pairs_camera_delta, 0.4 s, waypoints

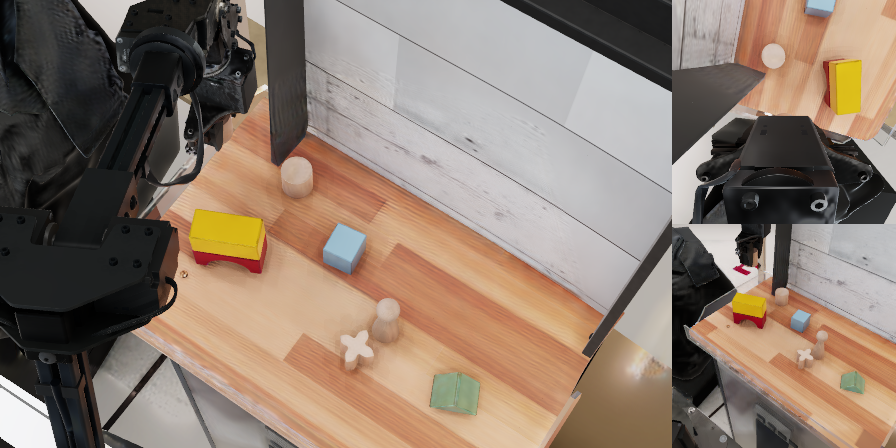R -102 -88 885, -1 43 90, -30 86 -41, 28. Camera 869, 0 -43 -90

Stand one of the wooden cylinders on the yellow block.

position x=+5 y=+33 z=-29 rotation rx=-0.3 ry=-18.1 rz=-39.3 grip=-6
